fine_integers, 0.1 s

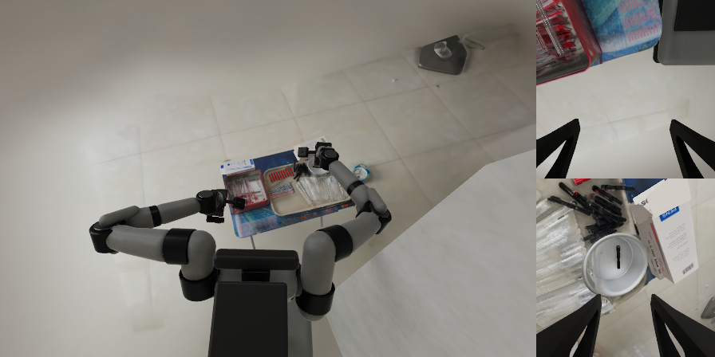R 590 -257 141, 38 -3 -93, 92 -7 38, 49. L 316 176 147, 5 0 -100, -100 3 -5, 89. Camera -163 -24 1222, 51 0 -86, 2 -100 1
59022,-25714,14072,20742,19264,3766,4894,31584,17632,14701,-21640,22278,-468,8915

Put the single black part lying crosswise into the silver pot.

done
